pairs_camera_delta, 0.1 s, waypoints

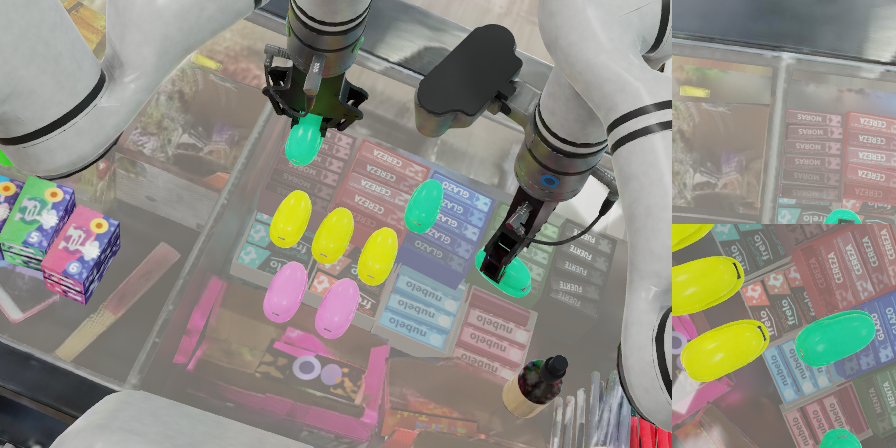R 160 26 807, -4 48 88, 64 -66 39, 44. L -24 -97 823, -10 30 95, 97 25 2, 22. Camera 709, 19 -50 -85

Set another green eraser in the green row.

R: position x=+0 y=+5 z=+7 rotation rx=-0.6 ry=+0.2 rz=-0.5 grip=+1 | L: position x=-3 y=+3 z=+5 rotation rx=+0.2 ry=-1.0 rz=-1.0 grip=-22
